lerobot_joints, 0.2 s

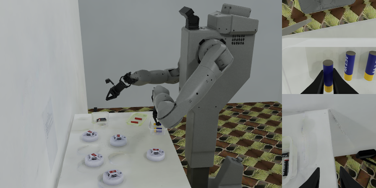R joints -7 -43 22 113 -80 -36 -51, 598 -278 116, 74 -3 -68, -13 -99 -9, 29. L joints 54 35 -96 -123 -42 -8 84, 281 -12 31, 0 -1 -100, 18 98 -1, 13. Torso joints -170. Base. Camera 575 1751 884, -10 -93 -34, -99 10 0
{"right_j1.pos": -7.2, "right_j2.pos": -43.5, "right_j3.pos": 22.0, "right_j4.pos": 112.7, "right_j5.pos": -79.6, "right_j6.pos": -36.1, "right_j7.pos": -51.3, "right_grip.pos": 32, "left_j1.pos": 53.6, "left_j2.pos": 34.9, "left_j3.pos": -96.5, "left_j4.pos": -123.0, "left_j5.pos": -41.6, "left_j6.pos": -8.3, "left_j7.pos": 83.9, "left_grip.pos": 14, "t1.pos": -170.0, "forward.pos": 0.0, "left.pos": 0.0, "turn_left.pos": 0.0}

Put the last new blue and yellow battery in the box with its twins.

{"right_j1.pos": -7.2, "right_j2.pos": -43.5, "right_j3.pos": 22.0, "right_j4.pos": 112.7, "right_j5.pos": -79.6, "right_j6.pos": -36.1, "right_j7.pos": -51.3, "right_grip.pos": 34, "left_j1.pos": 51.9, "left_j2.pos": 34.9, "left_j3.pos": -95.4, "left_j4.pos": -122.6, "left_j5.pos": -42.5, "left_j6.pos": -8.9, "left_j7.pos": 84.2, "left_grip.pos": 7, "t1.pos": -170.0, "forward.pos": 0.0, "left.pos": 0.0, "turn_left.pos": 0.0}
